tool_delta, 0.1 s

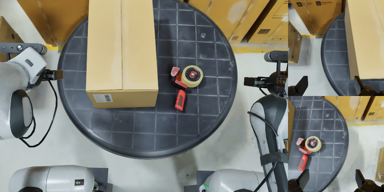R 404 800 352, -1 89 45, 100 3 -3, 90. L -324 780 370, 1 87 49, 100 -1 -1, 89. Camera 1179, 1 94 35, 100 -1 0

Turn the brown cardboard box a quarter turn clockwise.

R500486506500498498499 L515502515500499500499
